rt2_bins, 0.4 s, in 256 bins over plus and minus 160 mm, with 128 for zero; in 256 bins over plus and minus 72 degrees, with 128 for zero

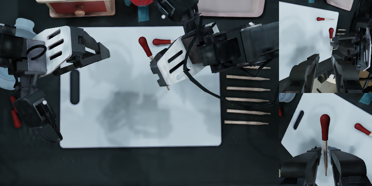R -32 -54 113, 2 53 -85, 53 -73 -44, 5. L -29 54 179, -4 -71 -70, 11 -70 70, 24. Camera -129 -5 714, 7 -2 -100, -2 -100 2

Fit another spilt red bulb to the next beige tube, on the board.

0 148 97 100 96 112 190 255 121 187 121 141 142 144 155
